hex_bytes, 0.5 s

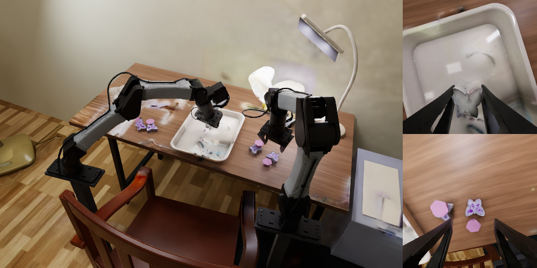R 295 795 843, 12 98 14, 78 0 -63, 70. L 61 826 1010, 24 89 38, 81 3 -58, 46. Camera 872, 1 66 75, 100 -2 0

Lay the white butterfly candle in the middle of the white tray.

7A28469477F680281D4A47918718D1800800800999
